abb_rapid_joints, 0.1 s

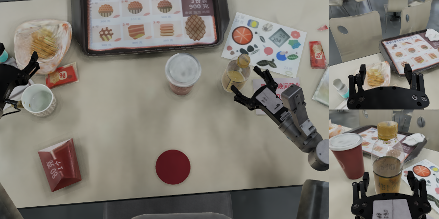R joints -18 9 18 -107 8 7 52, 425 -206 103, 79 60 -13, 60 -80 0, 70. L joints 4 15 -30 -125 -4 48 -47, 466 321 244, 93 -28 -26, -29 -96 -2, 70. Camera 113 17 1078, 25 -1 -97, -5 -100 0
T_ROB_R: MoveAbsJ [-18.3,9.0,18.4,-107.2,8.0,6.6,52.5], vmax, fine, tool0;
T_ROB_R: g_MoveTo 69.8;
T_ROB_L: MoveAbsJ [4.1,14.7,-30.0,-125.0,-4.1,48.4,-46.7], vmax, fine, tool0;
T_ROB_L: g_MoveTo 69.8;

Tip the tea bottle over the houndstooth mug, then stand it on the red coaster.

T_ROB_R: MoveAbsJ [-16.8,10.2,15.7,-105.7,8.4,6.4,49.9], vmax, fine, tool0;
